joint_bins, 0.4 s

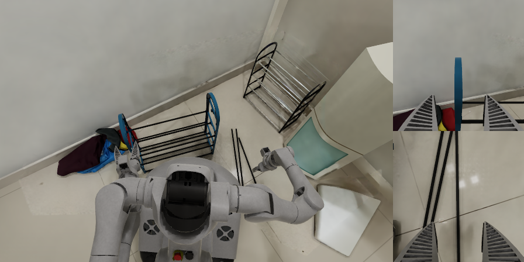R joints -56 -63 -17 -97 52 -66 7, 343 -429 180, 12 4 -99, 31 -95 0, 82. L joints 144 -4 2 -165 -4 0 16, 275 340 560, 87 34 -35, 36 -93 0, 86. Camera -154 -24 1618, 46 2 -89, 8 -100 2

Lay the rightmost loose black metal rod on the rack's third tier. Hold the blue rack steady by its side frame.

133 131 120 134 121 132 132 152 124 128 126 127 126 133 128 182
